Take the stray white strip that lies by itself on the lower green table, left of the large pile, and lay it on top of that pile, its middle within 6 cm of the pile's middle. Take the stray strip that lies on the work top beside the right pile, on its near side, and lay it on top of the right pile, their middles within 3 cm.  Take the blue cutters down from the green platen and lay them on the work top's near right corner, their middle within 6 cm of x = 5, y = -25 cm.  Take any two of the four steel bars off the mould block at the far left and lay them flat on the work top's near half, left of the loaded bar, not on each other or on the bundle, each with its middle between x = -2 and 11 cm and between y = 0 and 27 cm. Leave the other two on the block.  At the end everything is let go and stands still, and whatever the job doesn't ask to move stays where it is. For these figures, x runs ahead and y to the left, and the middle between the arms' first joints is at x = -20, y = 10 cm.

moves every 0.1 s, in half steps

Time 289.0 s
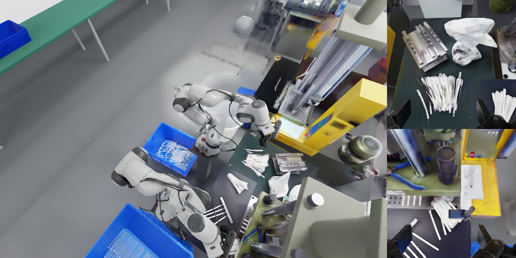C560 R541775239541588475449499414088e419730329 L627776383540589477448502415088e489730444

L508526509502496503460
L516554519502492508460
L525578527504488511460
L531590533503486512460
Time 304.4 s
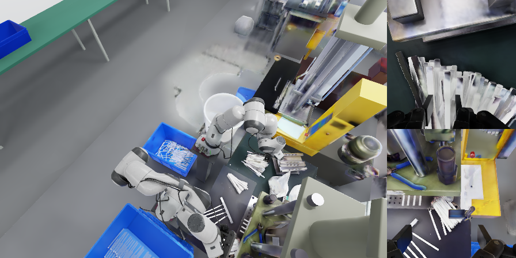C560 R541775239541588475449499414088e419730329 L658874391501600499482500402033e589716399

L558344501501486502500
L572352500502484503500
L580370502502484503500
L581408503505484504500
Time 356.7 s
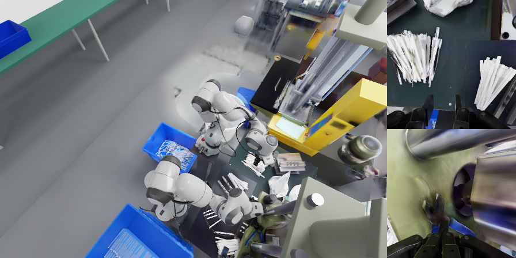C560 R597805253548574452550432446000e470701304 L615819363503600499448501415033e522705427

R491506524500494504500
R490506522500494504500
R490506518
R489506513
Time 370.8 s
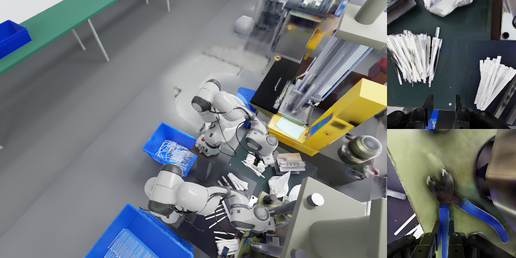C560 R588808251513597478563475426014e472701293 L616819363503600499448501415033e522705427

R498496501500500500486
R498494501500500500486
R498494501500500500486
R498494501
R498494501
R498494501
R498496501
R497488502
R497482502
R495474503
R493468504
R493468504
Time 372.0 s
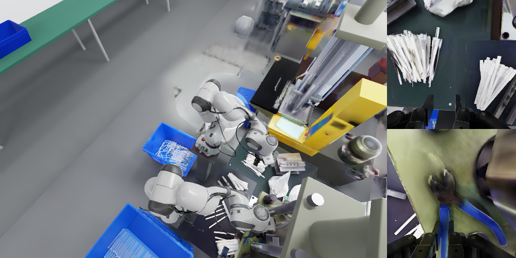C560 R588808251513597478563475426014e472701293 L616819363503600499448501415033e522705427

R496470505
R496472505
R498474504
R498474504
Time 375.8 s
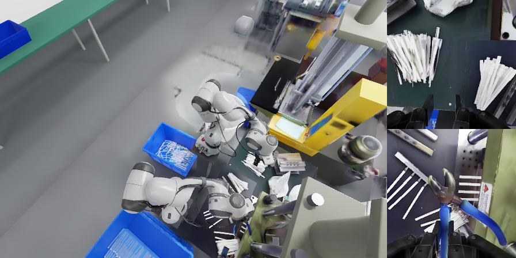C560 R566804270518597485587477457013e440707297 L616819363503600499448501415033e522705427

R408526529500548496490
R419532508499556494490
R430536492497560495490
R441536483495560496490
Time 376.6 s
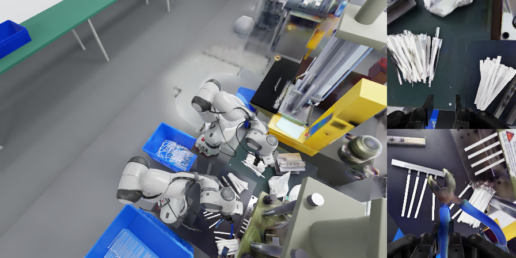C560 R550814272509597478552476418013e432712308 L616819363503600499448501415033e522705427

R459536473497562499490
R459538473497562499490
R459538473497562499490
R460540475497562499490
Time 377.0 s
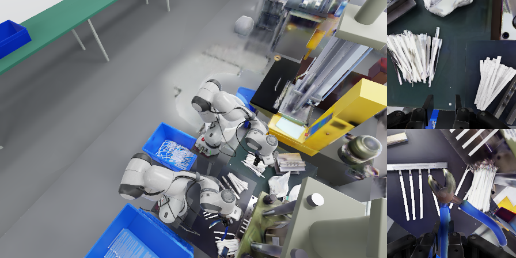C560 R545818269502597476526477406013e435712312 L616819363503600499448501415033e522705427

R461540474496562500490
R461540474496562500490
R461540474496560500490
R461540474497560499490
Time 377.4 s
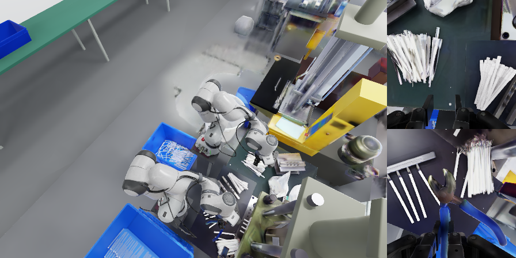C560 R541824267495597476499476403013e439710315 L616819363503600499448501415033e522705427

R463540473497560499490e537488511
R464540475497562499490e540486509
R464542475496562500490
R465542476496562500490
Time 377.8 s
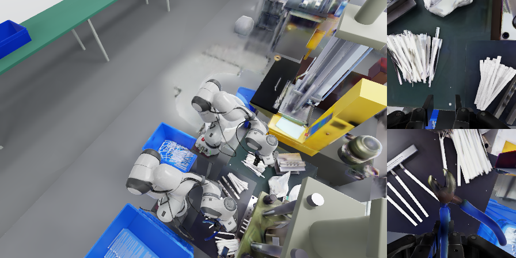C560 R536829264487597479471476407013e445708316 L616819363503600499448501415033e522705427

R467544475496560500490
R467544475495560499490
R469544474496560498490
R469544474496560498490
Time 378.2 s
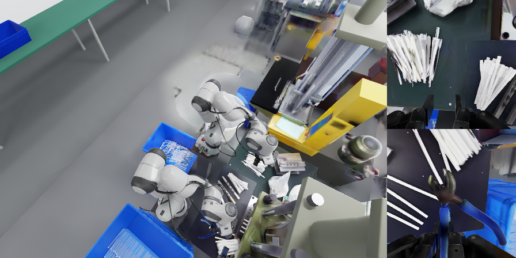C560 R532834262481597484446476419014e452706316 L616819363503600499448501415033e522705427

R467544475496560498490
R467548475495560499490
R465550476495560499490
R465560476496560500490
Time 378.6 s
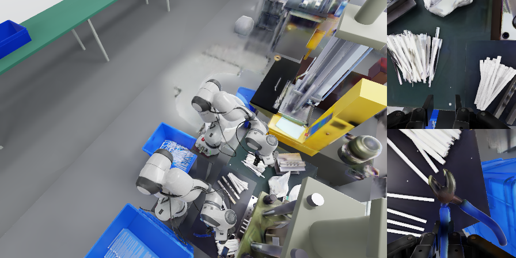C560 R528839259477597489426476438014e459704314 L616819363503600499448501415033e522705427

R466570478496560500490
R468584482496552500490
R473596486497544499490
R479598492498528501490
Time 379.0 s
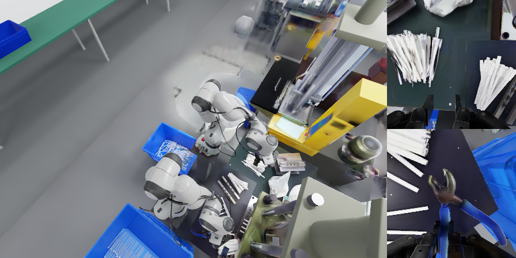C560 R525850257476597495413476458014e470702307 L616819363503600499448501415033e522705427

R483592494497516502490
R486576496497508502490
R490564499497504502490
R494552497
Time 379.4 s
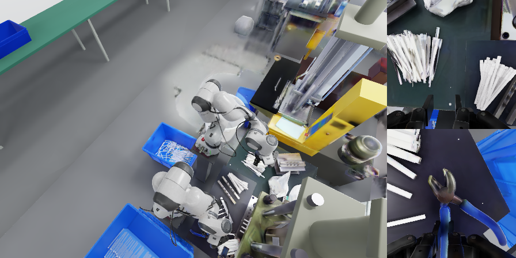C560 R523861257475597496411475461014e481701296 L616819363503600499448501415033e522705427

R495542496
R497534495
R497528495
R498524497
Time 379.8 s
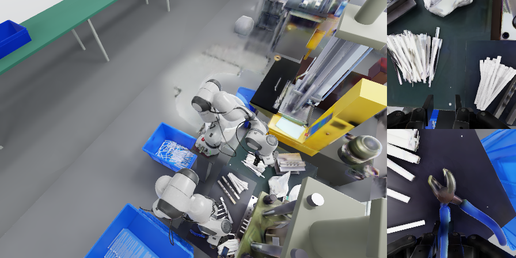C560 R523865256474597496411475462014e486702289 L616819363503600499448501415033e522705427

R496524498
R496524498
R495524499
R496518500496502498514
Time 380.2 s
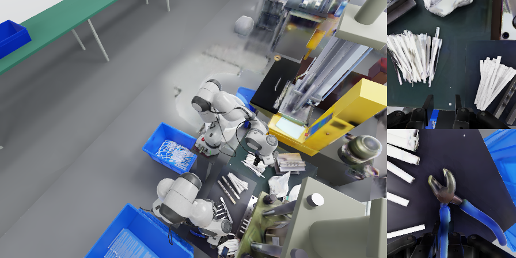C560 R523868256474596496411474462014e488703285 L616819363503600499448501415033e522705427

R496512500496502498512
R496508500496502498512
R495504499496500498505
R493504500
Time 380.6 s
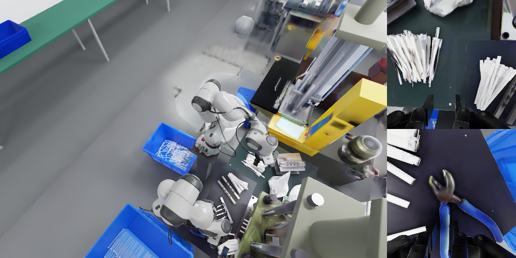C560 R524869256474597496411474462026e489704284 L616819363503600499448501415033e522705427

R491504501
R492504502
R491504505
R491504505
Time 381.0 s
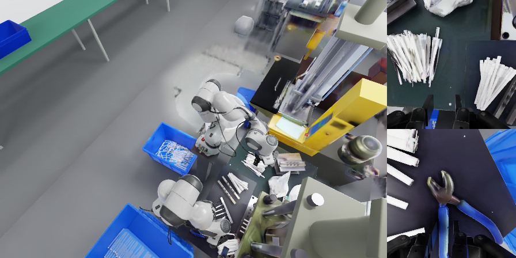C560 R523869256475597495411475463026e489704283 L616819363503600499448501415033e522705427

R495502503
hold
hold
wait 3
R508474502500502500500
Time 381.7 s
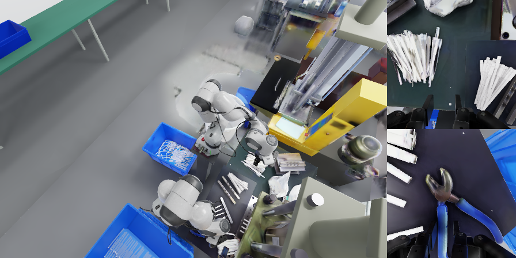C560 R523869256475597495411475463026e489704284 L616819363503600499448501415033e522705427

R516450504500504500500
R527442514502520499500
R531442521501532497500
R536452530501540497500
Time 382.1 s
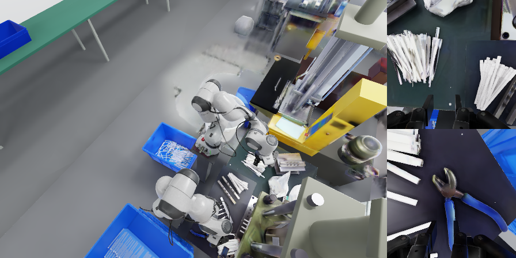C560 R527864258478597498406478474026e486702290 L616819363503600499448501415033e522705427

R536464537503544498500
R536474541505550497500
R538478545506554499500
R541480546508554498500
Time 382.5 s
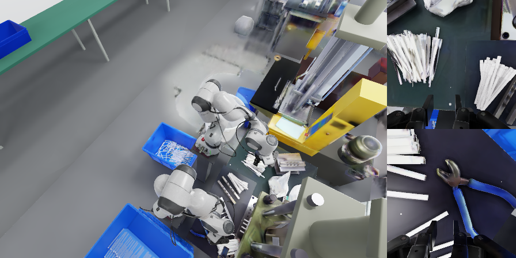C560 R532862262482598504402482498026e485702294 L616819363503600499448501415033e522705427

R543480549508554498500
R545480548507554496500
R544480546509554495500
R543482542509556495500
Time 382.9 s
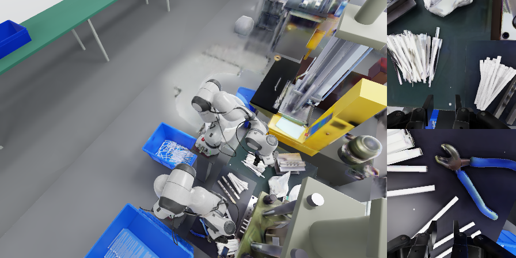C560 R538861267487599510404485524026e485702295 L616819363503600499448501415033e522705427

R543482537509556495500
R543486530506556494500
R544488527505554492500
R544490520505554492500
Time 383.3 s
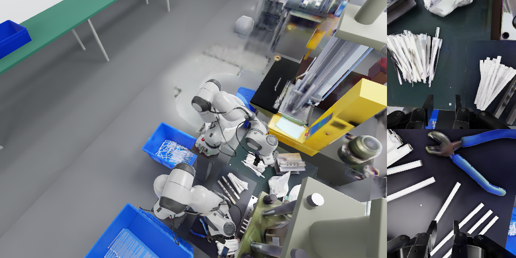C560 R543860269493599514414487550026e485702295 L616819363503600499448501415033e522705427

R546492515504554491500
R546496508504556491500
R547500505504556491500
R545504501502556492500
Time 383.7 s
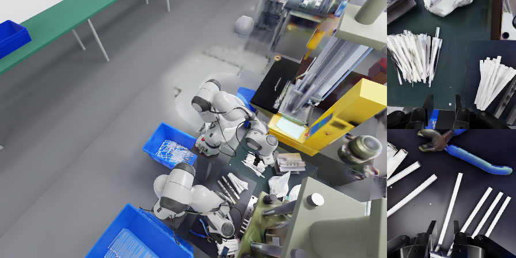C560 R548859267501599513430491571026e485702295 L616819363503600499448501415033e522705427

R545508497502556492500
R544512492504556491500
R546514487505556492500
R544516481505556492500
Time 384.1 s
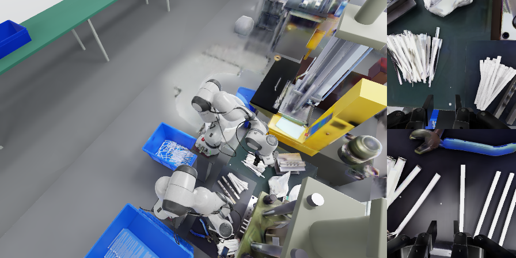C560 R552860264509599510452496588026e488703292 L616819363503600499448501415033e522705427

R545516474503556494500
R543518470502556492500
R541520467502556492500
R536520467503554494500
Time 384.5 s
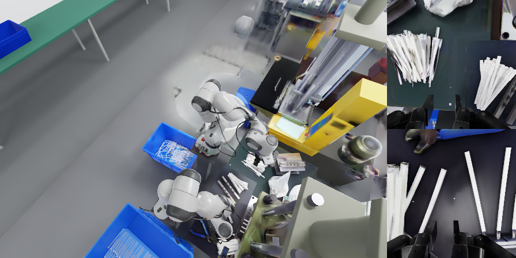C560 R557861258515599504477499597026e492704288 L616819363503600499448501415033e522705427

R534520471503548494500
R531518475504542495500
R524516486505530497500
R522514490505524497500
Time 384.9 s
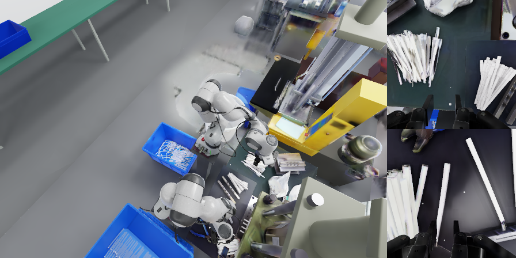C560 R559863253518598501495500600026e496705284 L616819363503600499448501415033e522705427

R521512492503522498500
R521512492502524496500
R521512492502524496500
R519512493503524498500
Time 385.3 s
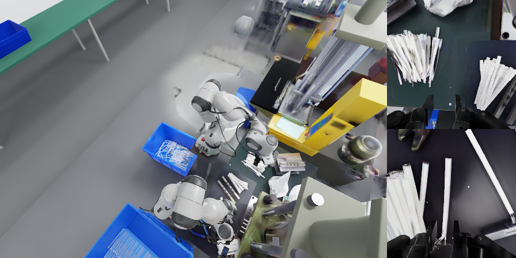C560 R561863251520598498504501600026e497706282 L616819363503600499448501415033e522705427

R517512497503520498500
R514510501504512500500
R511508503504508500500
R509508504504506500500
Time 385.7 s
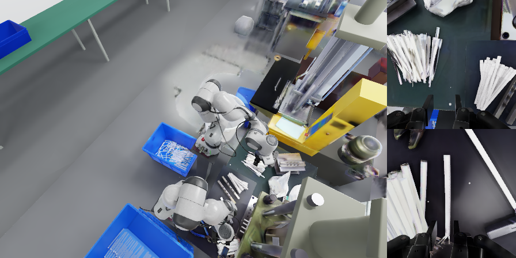C560 R562864250520598497511501599026e499707281 L616819363503600499448501415033e522705427

R509506504
R508506505
R509506507
R506506506
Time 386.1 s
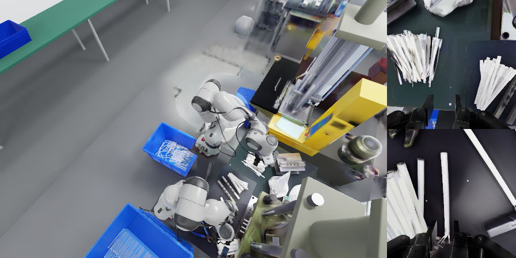C560 R563865250521598498513500599026e500707280 L616819363503600499448501415033e522705427

R502504503
hold
hold
hold
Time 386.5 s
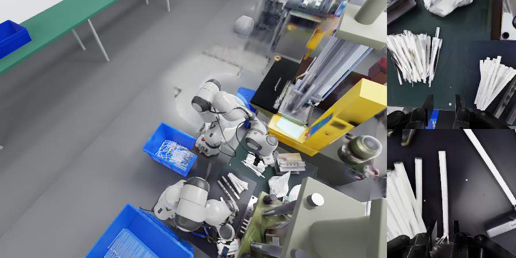C560 R563865251521598498513499599026e500708280 L616819363503600499448501415033e522705427

hold
hold
hold
R500504500
R502510499
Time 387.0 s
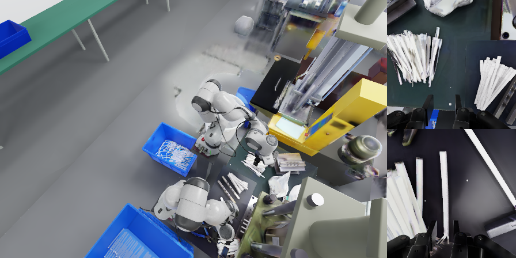C560 R563865250520598498513499599026e500708280 L616819363503600499448501415033e522705427

R502512499
R503516498
R505516497
R505516497
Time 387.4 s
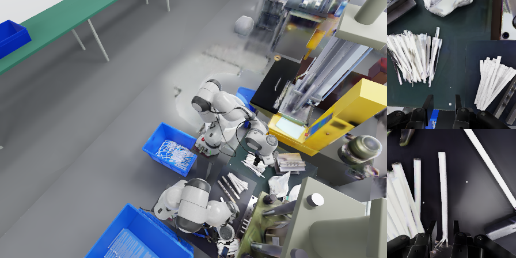C560 R563867251520598499512498599026e502708278 L616819363503600499448501415033e522705427

R507516496
R506514494
R506512494
R505510492
